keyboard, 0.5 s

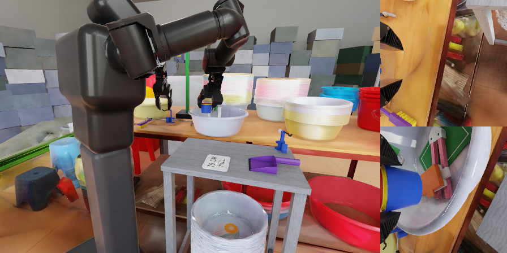R 94 190 1075, -14 78 62, -99 -4 -16, 67. L -151 203 1098, 1 95 31, -100 -2 8, 43. Camera 360, 0 28 96, 100 0 0

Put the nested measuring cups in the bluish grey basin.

R> d49 f34 w12 k1 e9 l1 x42
